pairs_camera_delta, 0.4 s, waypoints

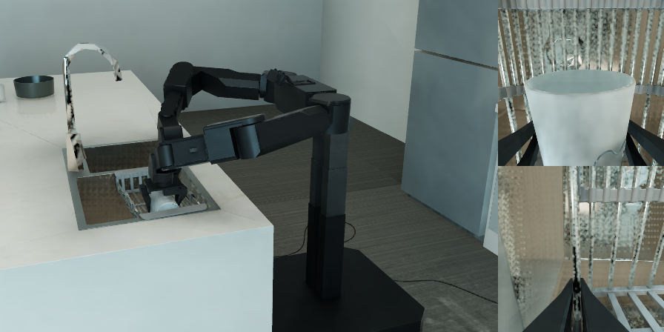R -260 50 2015, 3 97 26, -92 13 -37, 8. L -262 125 1780, -8 86 51, 92 -13 37, 84. Base. Camera 706, 0 -94 -34

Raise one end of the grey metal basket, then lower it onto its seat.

R: position x=+1 y=+3 z=+5 rotation rx=+0.1 ry=+0.1 rz=+0.0 grip=+14 | L: position x=+3 y=+4 z=+2 rotation rx=+0.2 ry=+0.2 rz=+0.1 grip=+15 | base forward=+0 left=+0 turn_left=-0.1
